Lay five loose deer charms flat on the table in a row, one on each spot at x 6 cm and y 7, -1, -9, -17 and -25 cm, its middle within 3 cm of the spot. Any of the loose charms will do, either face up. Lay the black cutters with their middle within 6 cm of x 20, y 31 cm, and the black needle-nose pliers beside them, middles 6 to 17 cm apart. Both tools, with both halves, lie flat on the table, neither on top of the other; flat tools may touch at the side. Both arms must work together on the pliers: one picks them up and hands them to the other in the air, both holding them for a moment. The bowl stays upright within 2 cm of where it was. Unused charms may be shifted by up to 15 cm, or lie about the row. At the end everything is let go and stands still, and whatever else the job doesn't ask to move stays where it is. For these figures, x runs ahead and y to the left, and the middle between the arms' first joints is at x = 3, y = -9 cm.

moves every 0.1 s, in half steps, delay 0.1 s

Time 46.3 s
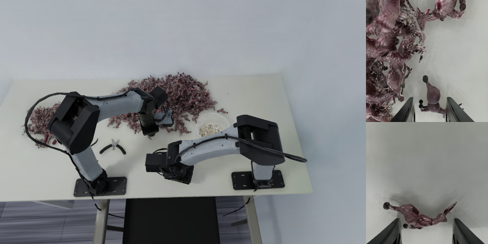C560 R499706303501600500597499475047 L468706353499600499528499404029

L506514501500494498500
L506510501500494498500
L506506503500494498500
L506504503500494498500
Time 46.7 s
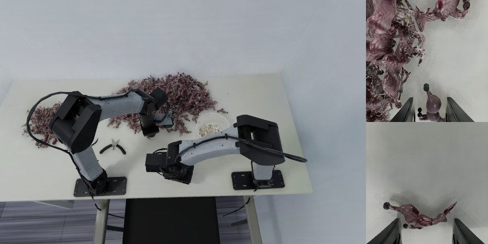C560 R499706303501600500597499475047 L468707353499600499528499404029

L504504501500494498500
L504504501500494498500
L504504501500494498500
L504504501500494498500
L504504501
L502504498500496498495
L502504498500496498495
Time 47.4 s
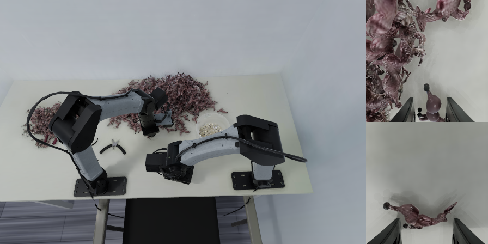C560 R499706303501600500597499475047 L468707353499600499529499404028

L502504498500496500494
L501504496498496500494
L501504496498496500494
L501504496498496500494
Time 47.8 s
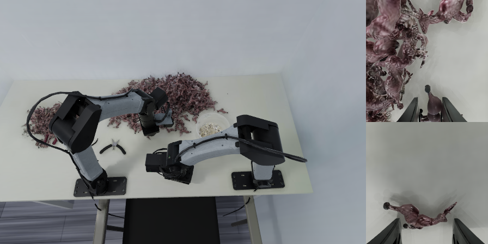C560 R499706303501600500597499475047 L468707354499600500530500404020

L500504498500498500494
L502504498500498500495
L500504498500498500495
L500504498498498500507
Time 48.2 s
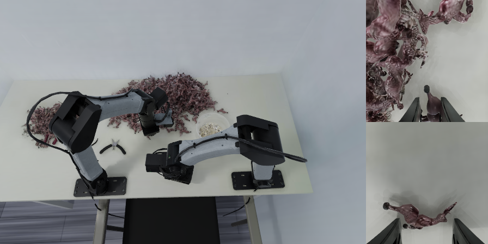C560 R499706303501600500597499475047 L468707354499600500530500404019

R500470500500494500500 L501504496
R500440500500490500500 L501504496
R501390504500470500500 L502504498
R503346506500452502500 L502504498
